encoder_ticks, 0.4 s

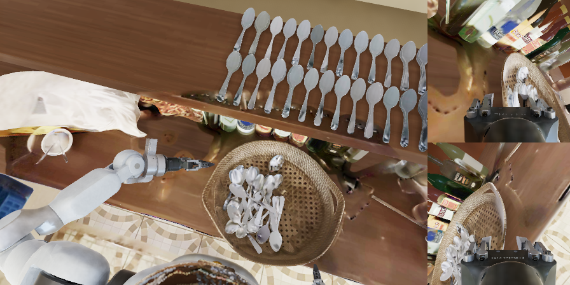R joints -143 83 49 124 74 -11 -15, 174 -312 88, 84 6 -54, -44 -51 -74, 47. L joints 67 -37 0 -94 -85 31 18, 444 115 82, 42 -78 -46, -30 -60 75, 47. Camera 77 0 1050, 42 11 -90, 25 -97 0
419,2996,2611,3459,2885,1926,1879,47,2809,1628,2045,974,1081,2398,2250,47

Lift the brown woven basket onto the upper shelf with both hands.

459,2986,2597,3444,2880,1921,1906,47,2788,1593,2066,990,1098,2397,2235,48
